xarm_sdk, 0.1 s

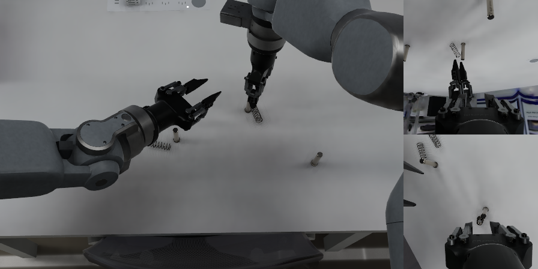R 560 -122 74, -20 2 -98, 89 -41 -19, 35. L 533 -21 179, 61 -67 -43, 74 67 1, 37. Camera 100 6 1011, 37 -1 -93, -2 -100 0
right.set_servo_cartesian([559.8, -122.0, 74.0, -168.9, 3.6, 65.9])
right.set_gripper_position(295)
left.set_servo_cartesian([533.4, -20.8, 179.0, 179.3, 64.6, 131.7])
left.set_gripper_position(306)

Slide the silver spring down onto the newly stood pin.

right.set_servo_cartesian([557.4, -123.5, 66.8, -169.0, 3.8, 66.0])
right.set_gripper_position(297)
left.set_servo_cartesian([533.5, -20.7, 179.1, 179.1, 64.6, 131.6])
